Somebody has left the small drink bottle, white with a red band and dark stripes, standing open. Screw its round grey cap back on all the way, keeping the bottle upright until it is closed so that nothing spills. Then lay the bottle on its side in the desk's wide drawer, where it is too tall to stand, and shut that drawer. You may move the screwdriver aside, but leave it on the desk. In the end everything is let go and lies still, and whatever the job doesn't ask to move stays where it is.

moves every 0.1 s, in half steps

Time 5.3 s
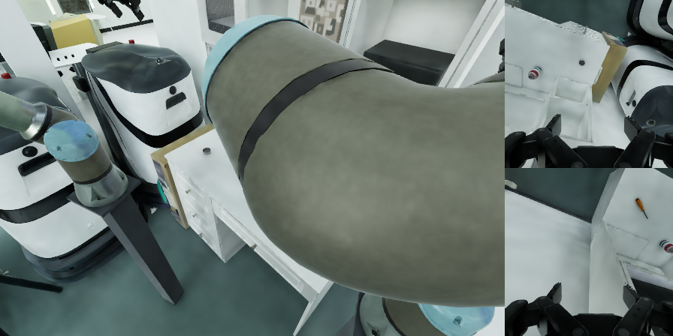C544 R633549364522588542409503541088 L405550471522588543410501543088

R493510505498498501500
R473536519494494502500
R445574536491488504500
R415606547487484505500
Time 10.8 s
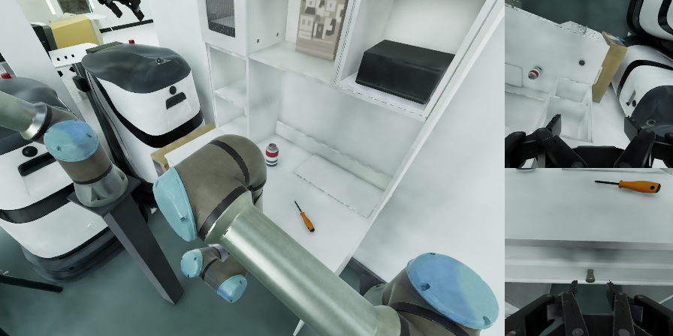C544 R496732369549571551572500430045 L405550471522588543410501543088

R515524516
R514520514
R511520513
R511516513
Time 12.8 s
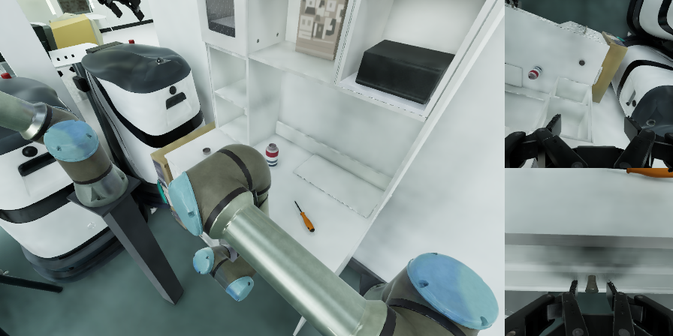C544 R502741375549571551572500430045 L405550471522588543410501543088

R503504503
R503504503
R503504503
R504504505
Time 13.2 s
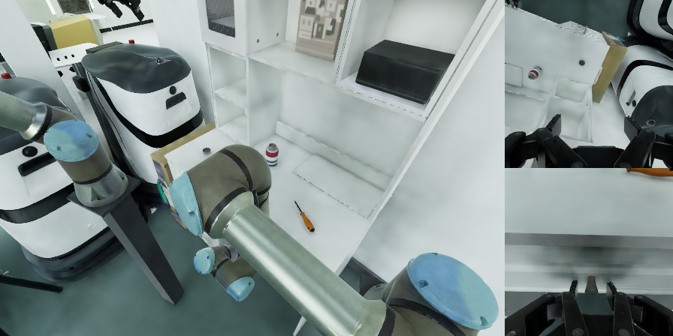C544 R502742375549571551572500430045 L405550471522588543410501543088

R502504506
R502504506
R501502504
hold
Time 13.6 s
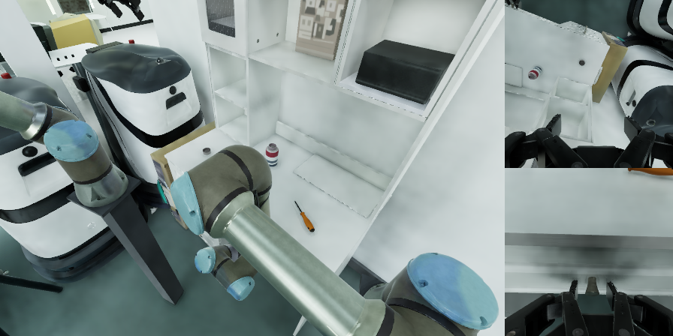C544 R503742376549571551572500430045 L405550471522588543410501543088

hold
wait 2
R500500500500500500460
R500500500500500500460
R500500500500500500460
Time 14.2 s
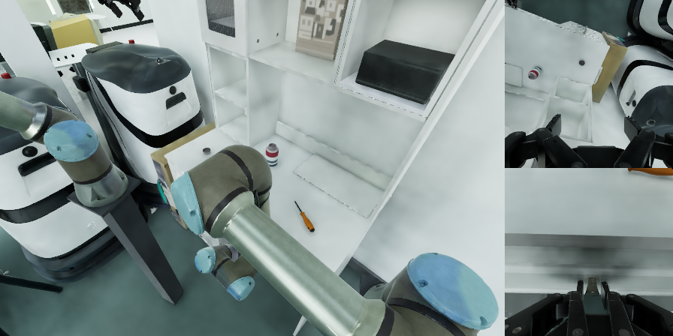C544 R503742376549571551572500430025 L405550471522588543410501543088

R500500500500500500473
R501500497500500500480
R501500497500500500480
R501500497500500500480
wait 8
R495500491
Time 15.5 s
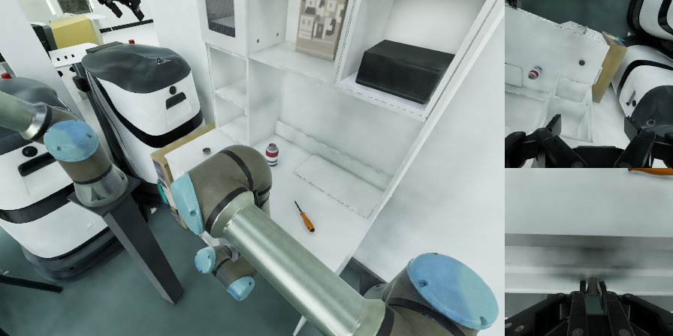C544 R502742376549571551572500430021 L405550471522588543410501543088

R488500485
R481500477
R478500476
R477500474
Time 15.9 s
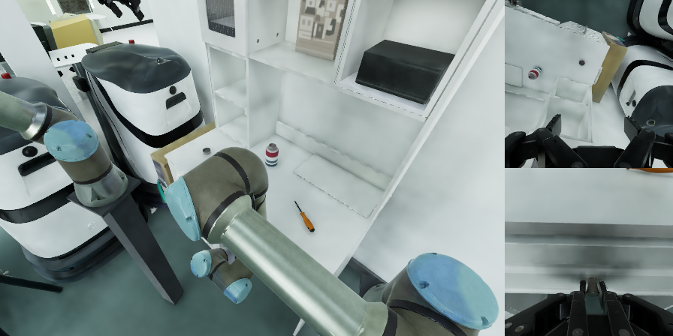C544 R499742373549571551572500430021 L405550471522588543410501543088

R477500474
R477500474
R477500474
R484500480
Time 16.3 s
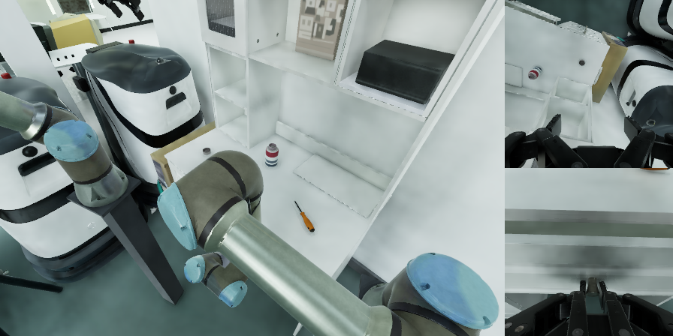C544 R495742369549571551572500430021 L405550471522588543410501543088

R484500480
R481500479
R477500472
R477500472
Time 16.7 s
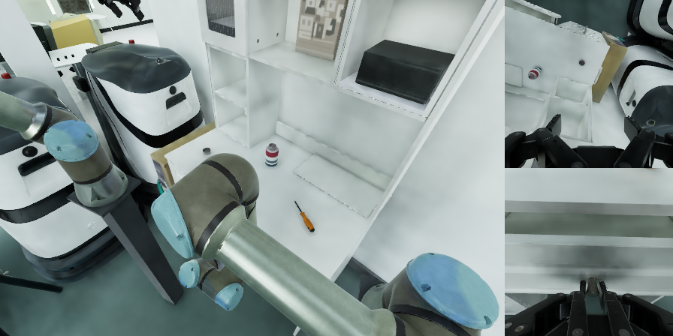C544 R492742366549571551572500430021 L405550471522588543410501543088

R477500474
R477500474
R477500474
R483500479
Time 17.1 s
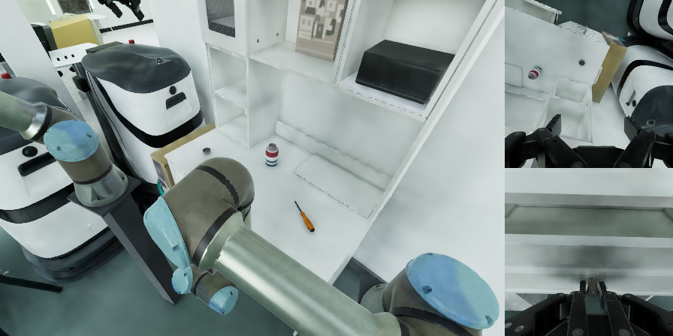C544 R487742361549571551572500430021 L405550471522588543410501543088

R484500480
R483500479
R477500474
R477500472
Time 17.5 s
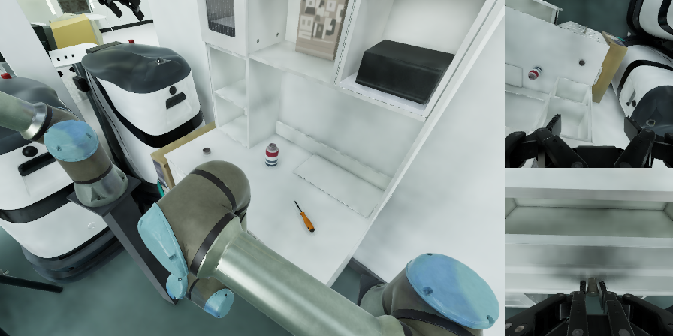C544 R484742358549571551572500430021 L405550471522588543410501543088

R477500472
R477500472
R477500474
R484500480
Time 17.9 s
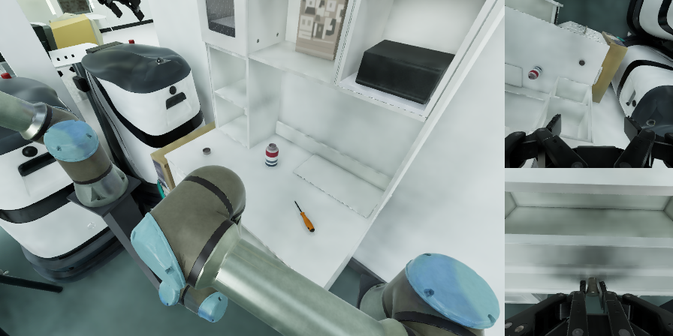C544 R480742353549571551572500430021 L405550471522588543410501543088

R484500480
R483500477
R479500472
R480500476
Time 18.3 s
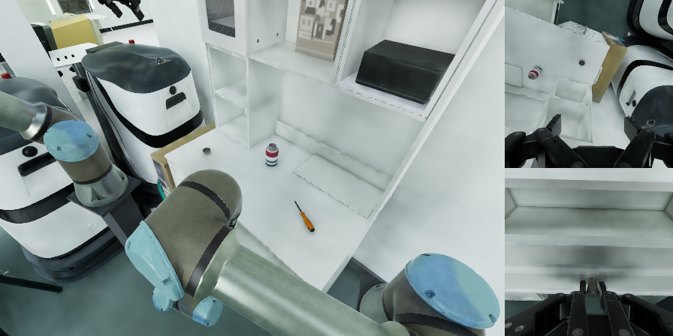C544 R476742350549571551572500430021 L405550471522588543410501543088

R483500479
R484500480
R486500480
R487502482
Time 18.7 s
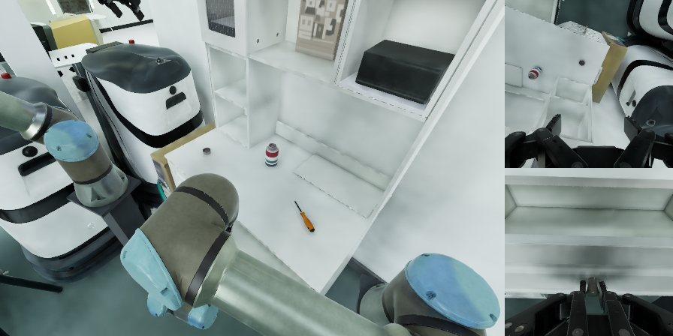C544 R473742347549571551572500430021 L405550471522588543410501543088

R489502483
R490500485
R493502488
R493502488
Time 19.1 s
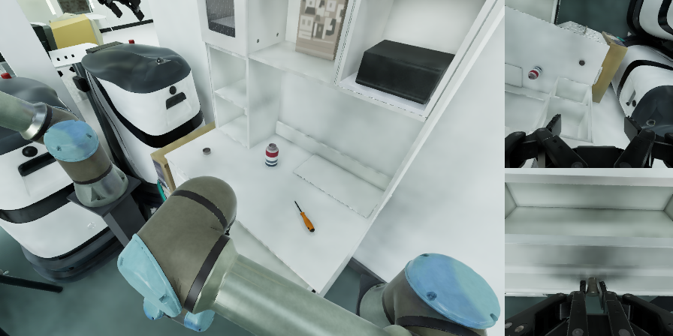C544 R471742345549571551572500430021 L405550471522588543410501543088

R494500489
R493502488
R494502489
R494502489
